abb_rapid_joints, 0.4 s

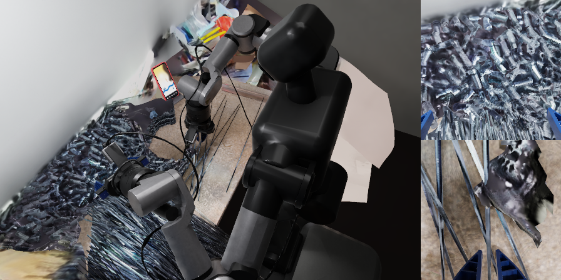R joints -98 -39 95 -95 89 -68 74, 351 -61 31, 0 -2 -100, 100 7 0, 12. L joints -2 60 26 -133 -118 -71 -102, 440 322 250, 80 -21 -57, -26 -97 -1, 102. Camera -35 625 1031, 27 -55 -79, -89 -45 0
T_ROB_R: MoveAbsJ [-97.6,-39.0,95.3,-95.3,88.8,-67.7,73.7], vmax, fine, tool0;
T_ROB_R: g_MoveTo 12.3;
T_ROB_L: MoveAbsJ [-2.4,59.9,26.3,-132.6,-117.8,-71.0,-102.0], vmax, fine, tool0;
T_ROB_L: g_MoveTo 102.2;

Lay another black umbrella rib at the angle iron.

T_ROB_R: MoveAbsJ [-96.3,-38.1,96.1,-94.2,89.9,-66.6,73.9], vmax, fine, tool0;
T_ROB_R: g_MoveTo 11.6;
